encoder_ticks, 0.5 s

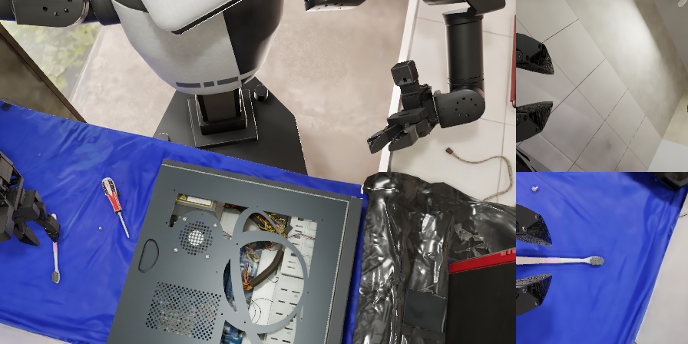R joints -56 -101 98 -115 -92 18 -12, 300 -489 67, 42 1 -91, 2 -100 0, 37. L joints 20 71 -11 -82 -49 -80 74, 299 310 346, 49 -71 50, -26 -67 -69, 36. Camera 579 4 1202, -31 5 -95, 18 98 0
1408,894,3159,740,1005,2255,1911,37,2273,2856,1923,1120,1496,1136,2891,36

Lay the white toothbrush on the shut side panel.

1439,981,3212,827,1018,2168,1913,38,2273,2856,1923,1120,1496,1136,2891,36
